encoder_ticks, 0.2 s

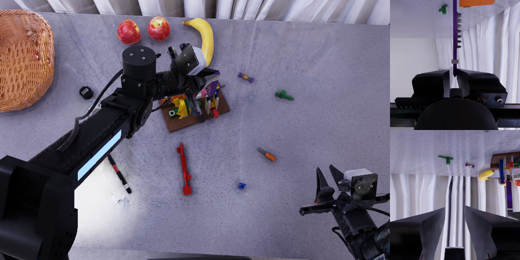R joints -27 33 12 -6 -28 -15, 257 -288 191, 91 9 -41, -10 99 0, 26. L joints -20 123 82 21 48 20, 483 -58 223, 34 -90 -26, 94 33 8, 6. Camera 156 -5 766, 34 -1 -94, -3 -100 0
1745,2426,2185,1977,1727,1872,26,1819,3452,2976,2286,2592,2279,6

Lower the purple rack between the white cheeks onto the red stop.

1745,2426,2185,1977,1727,1872,25,1820,3455,2976,2289,2593,2273,0
